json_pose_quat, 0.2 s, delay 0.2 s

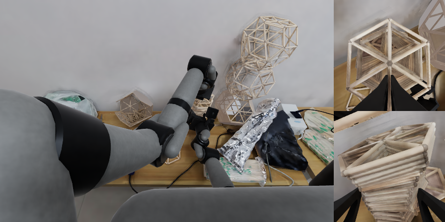R 602 -96 79, 99 2 -10, -2 -93 -38, 72. L 615 -97 173, 42 -22 -88, -47 -89 0, 3. Base. Camera 63 63 658, 69 -1 -72, -2 -100 0
{"right": {"position": [0.602, -0.096, 0.079], "rotation": [0.137, -0.730, 0.136, -0.656], "gripper": 0.072}, "left": {"position": [0.615, -0.097, 0.173], "rotation": [0.059, 0.941, -0.232, 0.238], "gripper": 0.003}, "base": [0.000, 0.000, 0.000]}

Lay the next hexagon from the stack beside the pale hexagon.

{"right": {"rotation": [0.138, -0.730, 0.136, -0.656], "gripper": 0.069}, "left": {"position": [0.613, -0.086, 0.185], "rotation": [0.059, 0.937, -0.237, 0.248], "gripper": 0.000}}
